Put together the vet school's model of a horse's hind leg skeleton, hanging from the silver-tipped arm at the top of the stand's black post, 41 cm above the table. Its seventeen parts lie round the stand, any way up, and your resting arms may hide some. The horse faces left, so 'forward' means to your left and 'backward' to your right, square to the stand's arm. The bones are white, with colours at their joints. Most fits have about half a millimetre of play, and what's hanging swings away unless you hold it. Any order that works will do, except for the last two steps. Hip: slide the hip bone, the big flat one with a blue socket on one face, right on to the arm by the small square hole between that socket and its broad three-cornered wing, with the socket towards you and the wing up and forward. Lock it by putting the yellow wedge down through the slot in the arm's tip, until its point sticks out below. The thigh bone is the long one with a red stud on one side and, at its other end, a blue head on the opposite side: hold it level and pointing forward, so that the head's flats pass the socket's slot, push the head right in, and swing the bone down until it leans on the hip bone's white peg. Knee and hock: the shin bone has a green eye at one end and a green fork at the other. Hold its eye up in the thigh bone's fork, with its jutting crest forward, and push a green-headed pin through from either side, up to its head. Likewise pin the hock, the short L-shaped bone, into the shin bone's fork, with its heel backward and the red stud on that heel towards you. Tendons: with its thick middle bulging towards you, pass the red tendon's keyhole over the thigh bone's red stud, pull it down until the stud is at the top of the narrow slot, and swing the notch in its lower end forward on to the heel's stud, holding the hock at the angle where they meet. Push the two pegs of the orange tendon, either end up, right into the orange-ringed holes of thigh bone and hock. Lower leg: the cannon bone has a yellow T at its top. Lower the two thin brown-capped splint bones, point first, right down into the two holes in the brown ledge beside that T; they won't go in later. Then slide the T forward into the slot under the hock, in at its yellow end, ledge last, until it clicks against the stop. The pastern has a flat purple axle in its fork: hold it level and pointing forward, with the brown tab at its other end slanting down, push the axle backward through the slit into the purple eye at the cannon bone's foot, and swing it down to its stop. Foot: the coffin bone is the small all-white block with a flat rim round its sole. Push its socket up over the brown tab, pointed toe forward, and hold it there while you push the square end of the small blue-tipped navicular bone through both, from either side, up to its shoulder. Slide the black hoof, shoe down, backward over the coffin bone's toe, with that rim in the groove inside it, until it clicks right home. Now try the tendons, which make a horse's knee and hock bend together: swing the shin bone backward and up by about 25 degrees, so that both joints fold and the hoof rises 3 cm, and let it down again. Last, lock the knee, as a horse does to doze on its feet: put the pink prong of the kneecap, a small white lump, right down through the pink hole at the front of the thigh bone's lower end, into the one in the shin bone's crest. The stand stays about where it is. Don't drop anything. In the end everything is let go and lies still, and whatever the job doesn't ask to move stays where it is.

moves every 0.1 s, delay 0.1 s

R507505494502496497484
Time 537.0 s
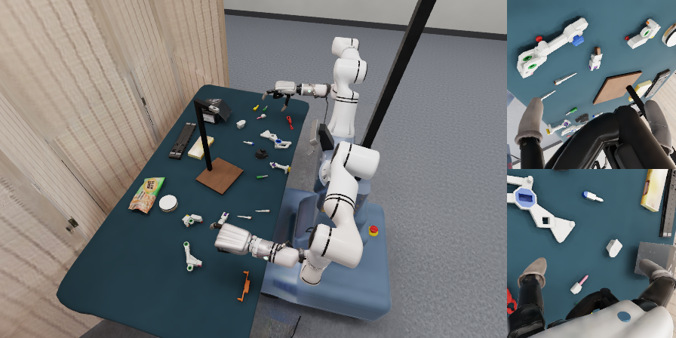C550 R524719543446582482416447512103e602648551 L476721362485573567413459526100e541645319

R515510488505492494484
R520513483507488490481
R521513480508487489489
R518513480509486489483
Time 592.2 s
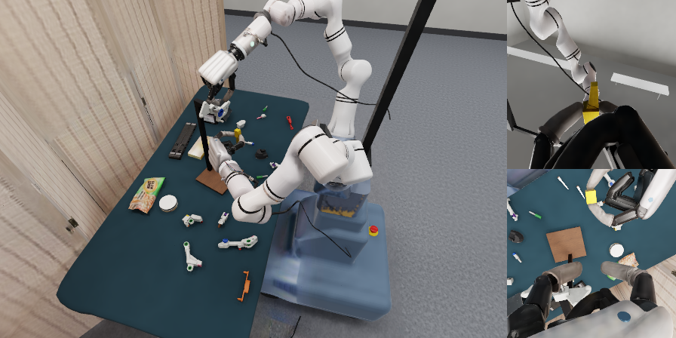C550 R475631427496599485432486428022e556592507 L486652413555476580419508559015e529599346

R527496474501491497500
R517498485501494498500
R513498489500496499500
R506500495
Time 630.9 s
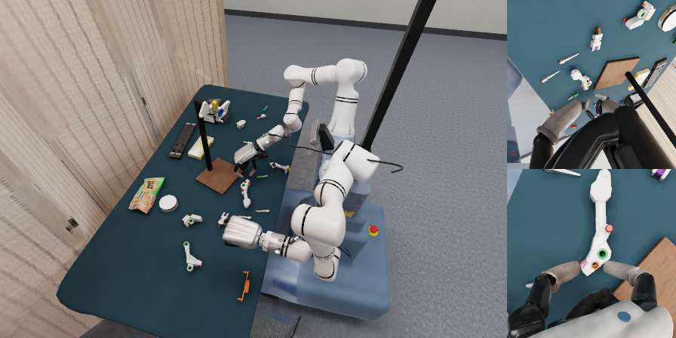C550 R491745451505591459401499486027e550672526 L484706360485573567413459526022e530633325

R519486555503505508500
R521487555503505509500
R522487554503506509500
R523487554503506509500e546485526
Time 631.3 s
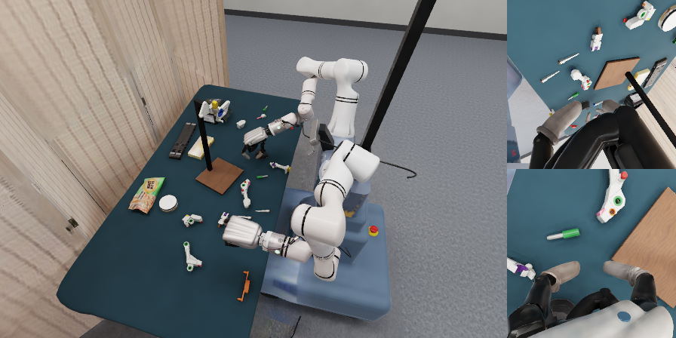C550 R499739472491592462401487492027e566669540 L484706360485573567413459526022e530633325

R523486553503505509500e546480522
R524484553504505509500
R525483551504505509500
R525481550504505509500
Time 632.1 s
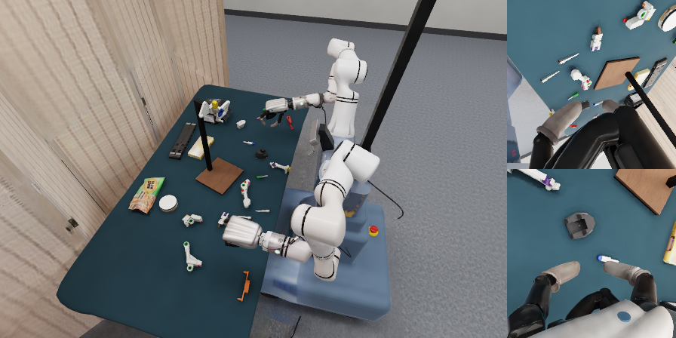C550 R518724513464589472407464506027e600651551 L484706360485573567413459526022e530633325

R523471545504504508500
R522469545504504508500
R522468544503505508500
R517474535504504505500
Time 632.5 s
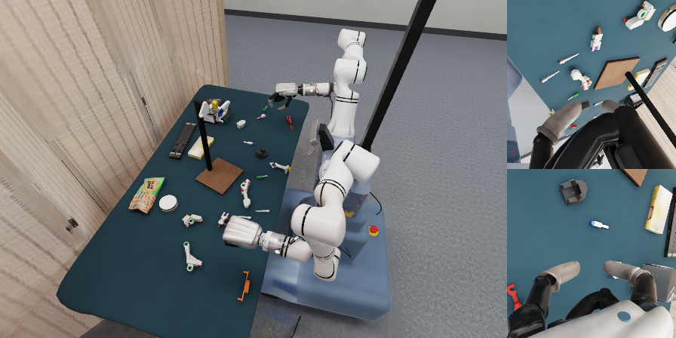C550 R526712531452584477413453510028e608640550 L484706360485573567413459526022e530633325

R513480525503502504500
R508486515501501503500
R506491511
R503495504
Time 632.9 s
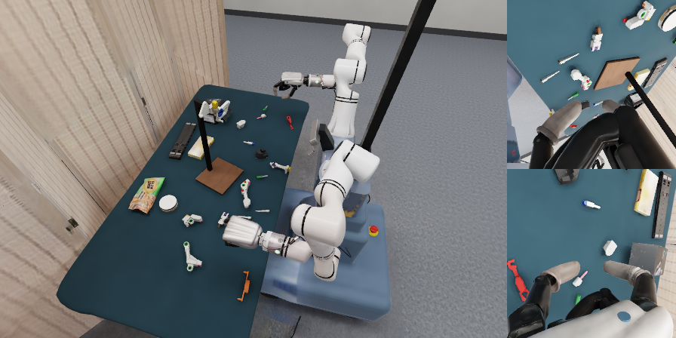C550 R531705541447582481415448512028e610634549 L484706360485573567413459526022e530633325

R501498502
hold
hold
L486497509501500501500
L472495517502500503500
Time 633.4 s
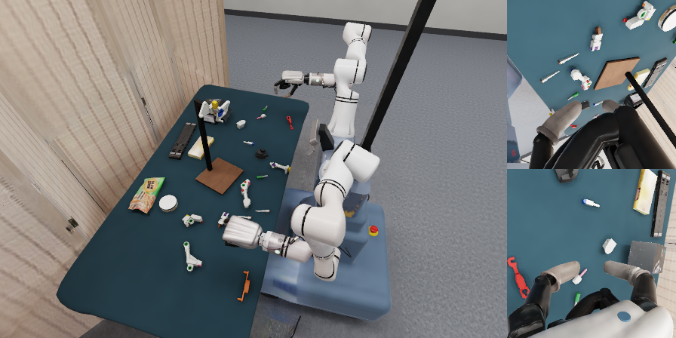C550 R531704542446582482416448512028e611633548 L483706360485572567413458525022e529633326

L460490527503500504500
L454487530504499504500
L452482531505498505500
L452480529506496504500
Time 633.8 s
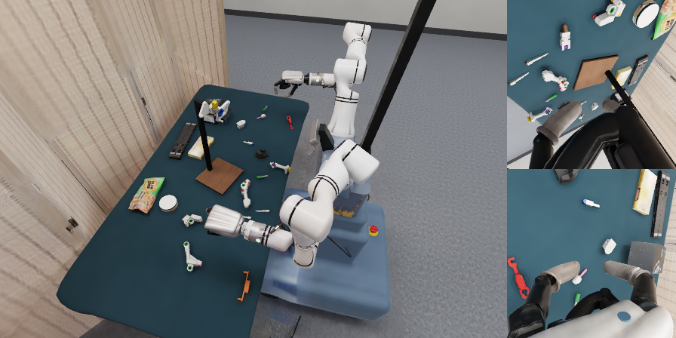C550 R531704542446582482416448512028e611633548 L467702370480568570415453522022e523632330

L451479524507493503505
L450477519508490502505
L456483505508486501505
L462488495508484500500
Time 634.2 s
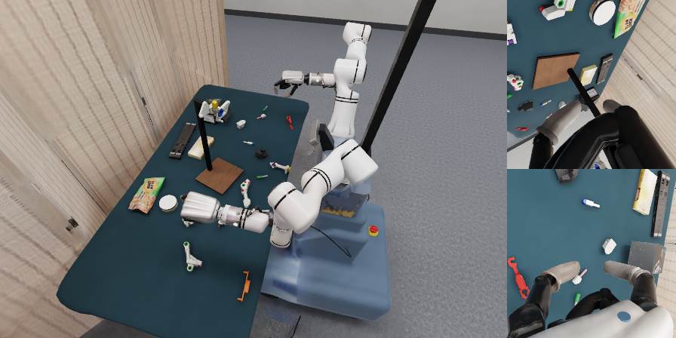C550 R531704541446582482416448512028e611633548 L447694377468560573415448506023e517630336

L473500482506482499500
L481505476504481498500
L492514470502481497500
L498517469501482497500
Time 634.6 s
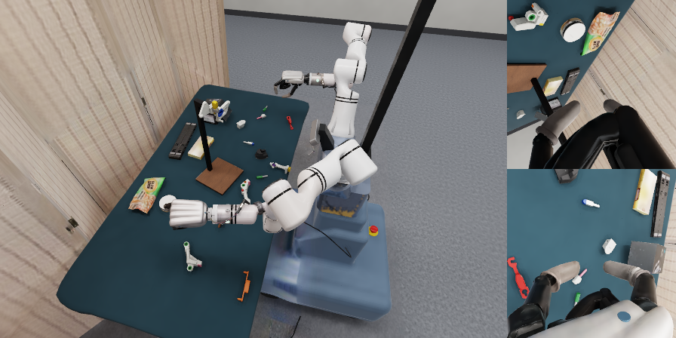C550 R531704542446582482416448512028e611633548 L437694369451556566416450480024e514633339

L505523469500481495505
L509525468499481495505
L514529474498482494505
L517531476496482493500
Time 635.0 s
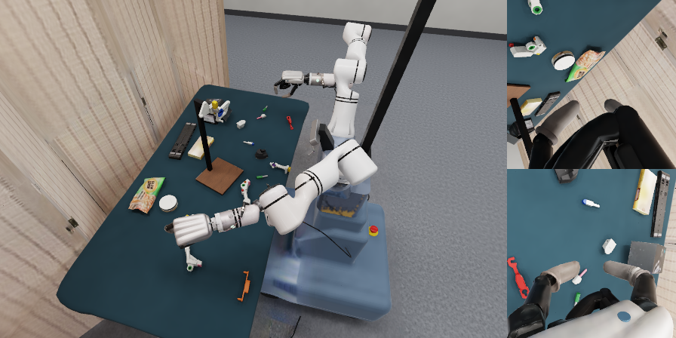C550 R531704542446582482416448512028e611633548 L439703356439561551421455459026e512640341

L520532485496483492500
L520532492495484492500
L520535508495486489500
L520536519495488487500
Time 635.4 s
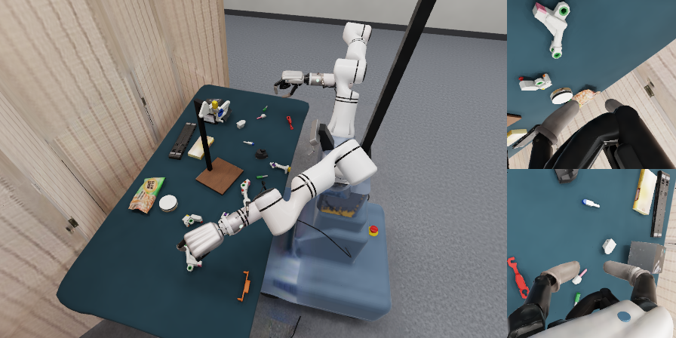C550 R531704542446582482416448512028e611633548 L447717350438572530427460444027e510651347

L516532537496493487500
L514528547496496487500
L511523556497500488505
L510519558498502488505
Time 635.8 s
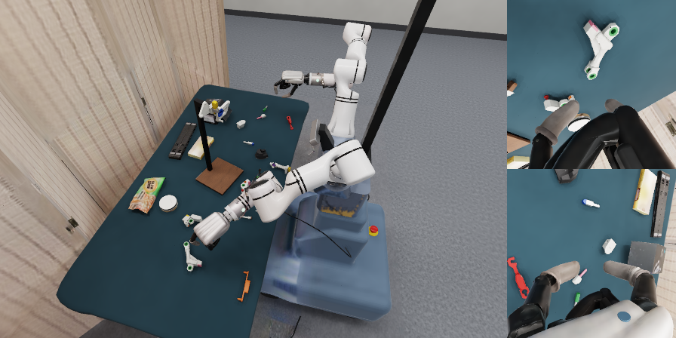C550 R531704542446582482416448512028e611633548 L454729364450585519426470440028e506661362

L510515558498505489505
L511512558499506490500
L515511558499508490500e500498544
L517509558498509490500e502496544
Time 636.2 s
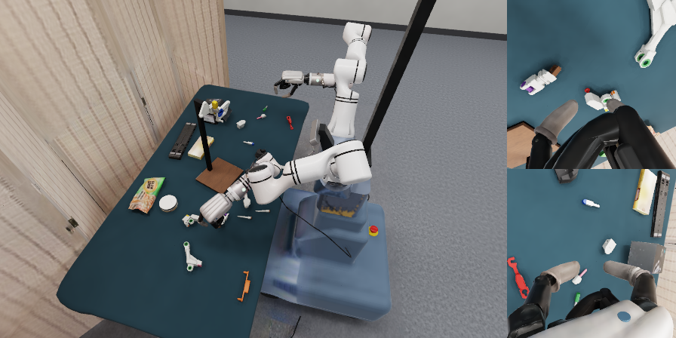C550 R531704542446582482416448512028e611633548 L458735383464592518419479445030e504664377

L520507556497510490500
L522506556498510490500
L526506554497511490505
L528505553496512491505
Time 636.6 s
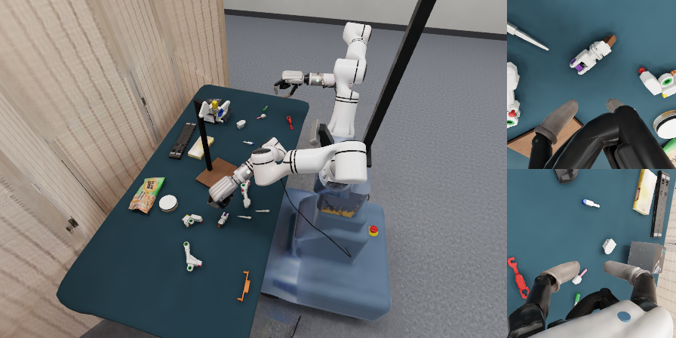C550 R531704542446582482416448512028e611633548 L468738408483597517410491458030e507663395

L533505550495513491500
L535505548495514491500
L534505541496512492500
L530504534496511493500e516492530
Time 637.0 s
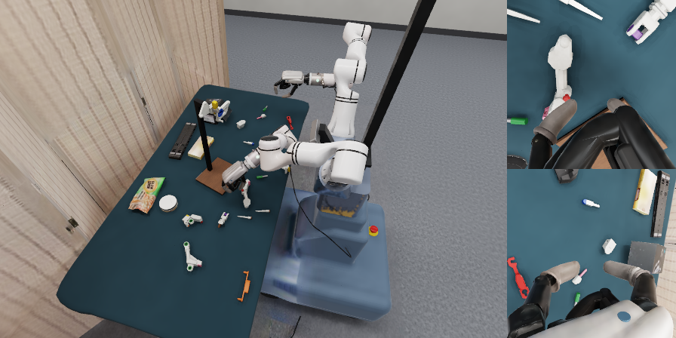C550 R531704542446582482416448512028e611633548 L481741427499599511403501476032e513663409

L517510519497506496500e512495521
L505515508
L500517501
L500516501
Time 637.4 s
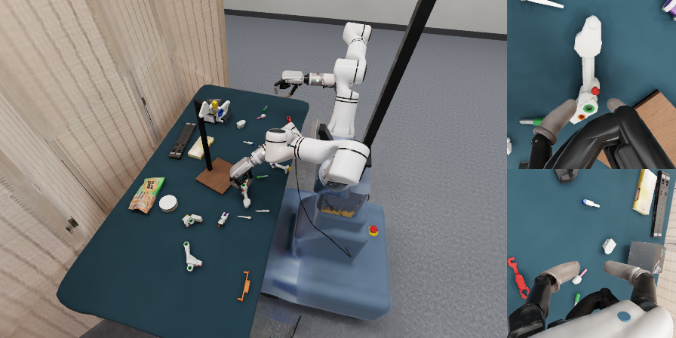C550 R531704542446582482416448512028e611633548 L487745433504600508402506482032e517663416

L499511500
L500507500
L499503500e501496504
Le501495504
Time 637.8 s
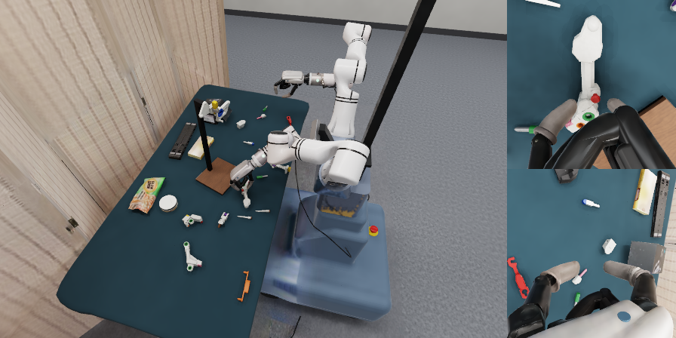C550 R531704542446582482416448512028e611633548 L487749433504600508402506482032e519666417

L498499501
L498499501
hold
hold
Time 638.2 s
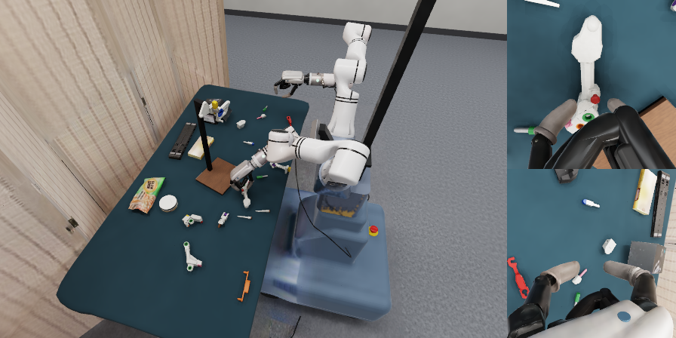C550 R531704542446582482416448512028e611633548 L487749433504600508402506483032e520665418

hold
L500506501
L500513501
L502517501
L502517501
L502517501
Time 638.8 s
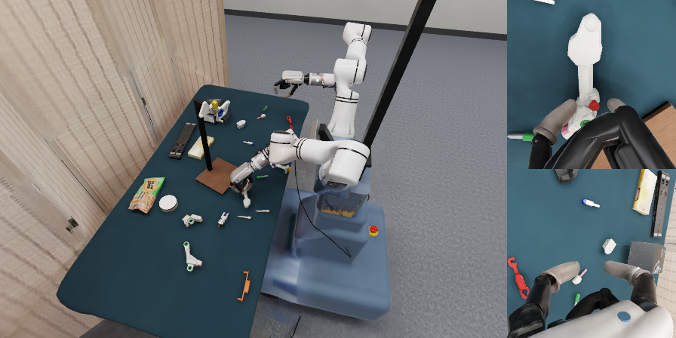C550 R531704542446582482416448512028e611633548 L487754434504600508402505482032e522667418

L502516501
L502509501500501500464e505501505
L501503500500501500464e501496504
L500500500500501500483
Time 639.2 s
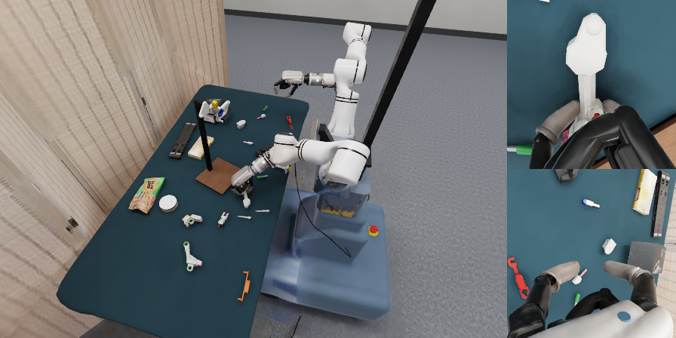C550 R531704542446582482416448512028e611633548 L487759434504600508402505482022e525670419

L500500500500500500483
L500500500500500500483
L500494500
L500488500
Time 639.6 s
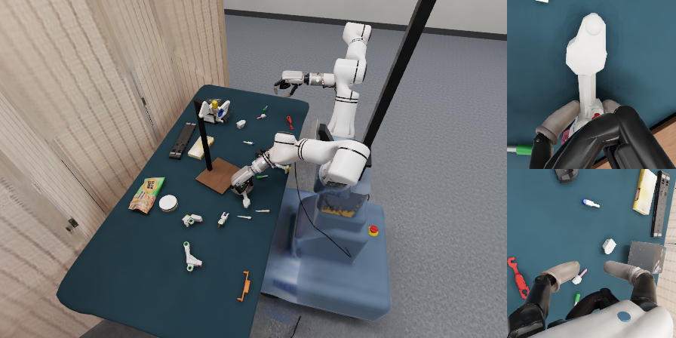C550 R531704542446582482416448512028e611633548 L487759434504600508402506483022e524669420

L499471500
L500458500
L498470501
L498489500
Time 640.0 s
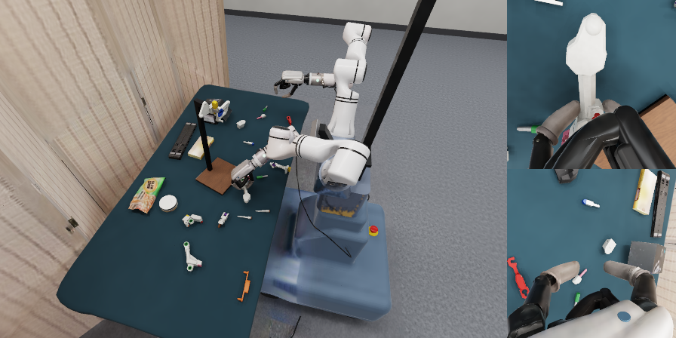C550 R531704542446582482416448512028e611633548 L487748434504600508402505483022e520662419

hold
hold
hold
L486495493504496501490
L472489487508492503490
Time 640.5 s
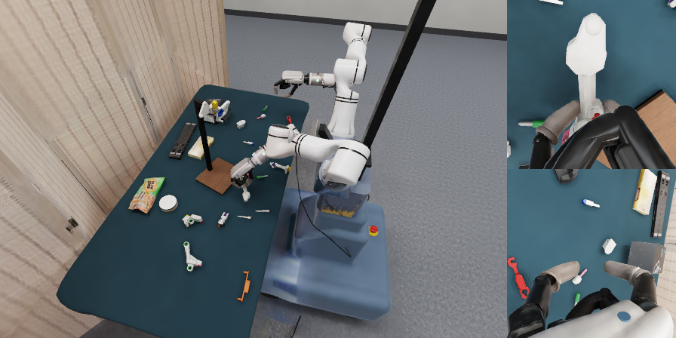C550 R531704542446582482416448512028e611633548 L487746434504599510402506482022e518660418

L458484477509489505490
L454483472510488506490
L454482465510487506490
L456483461509487506490
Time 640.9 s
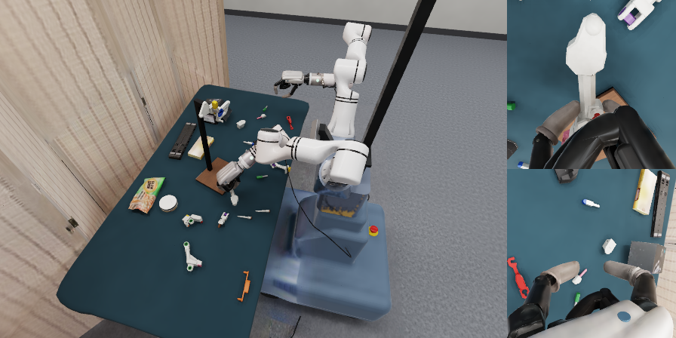C550 R531704542446582482416448512028e611633548 L471740425495597523405502468022e509655407

L460484457508487506490
L463484455508487506490
L467485452508487506490
L469486449507487506490
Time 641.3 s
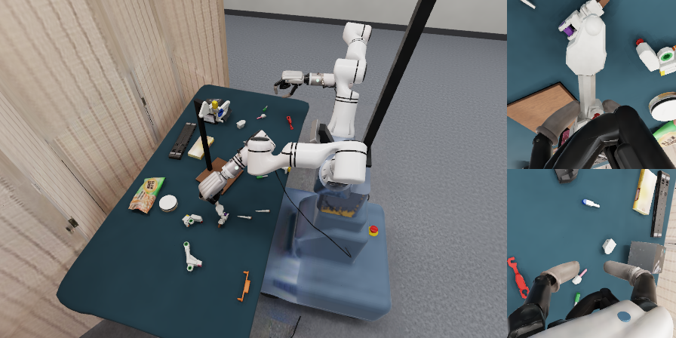C550 R531704542446582482416448512028e611633548 L456734408481593533413500451022e502650391

L474487447507487506490
L477486446507487506490
L481487445507486505490
L483487445507486505490e505494456
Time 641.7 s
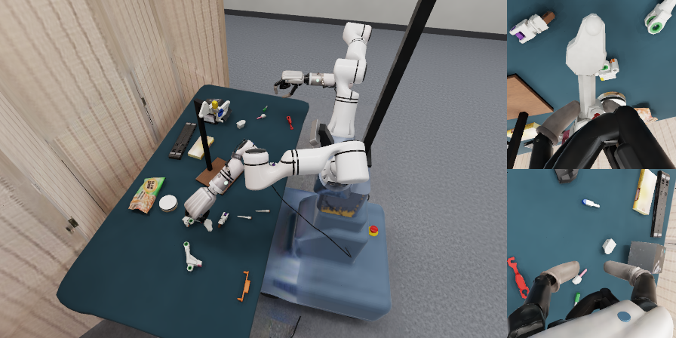C550 R531704542446582482416448512028e611633548 L446728388467587537423499436022e501645375

L488487443508485505490e508494456
L491487442509484506490
L495487443509484505490
L499488446509484505490
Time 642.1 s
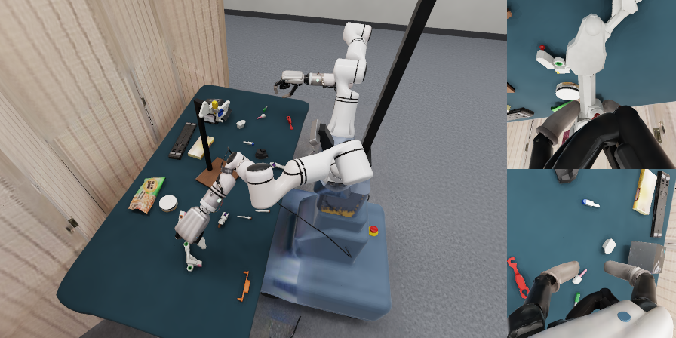C550 R531704542446582482416448512028e611633548 L441723365453579539439502421022e504642358

L502488451510484505490
L505489455510485505490
L506489461511485505490
L508489465511485504490
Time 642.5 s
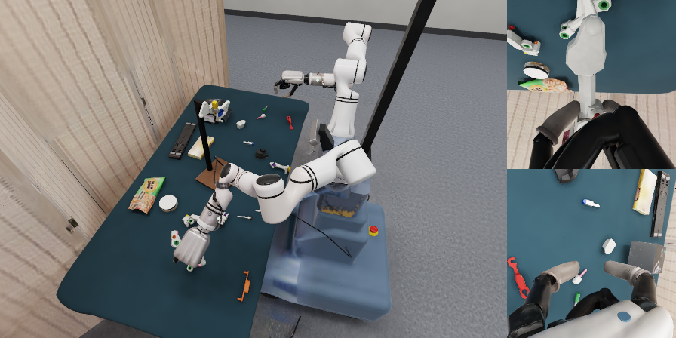C550 R531704542446582482416448512028e611633548 L442718346439570537457510410022e510637345

L509489472512485504490
L510489477512485505490
L511490484513486505490
L511490488513486504490
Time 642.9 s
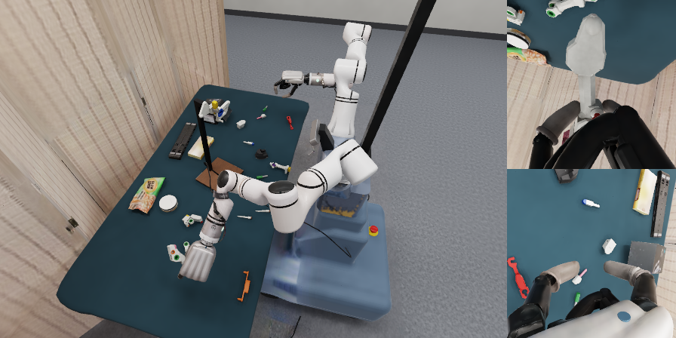C550 R531704542446582482416448512028e611633548 L445714336427559534476524406022e516632337

L510489495513487504490
L509489500513487505490
L509489507514488505490
L509489511515488504490
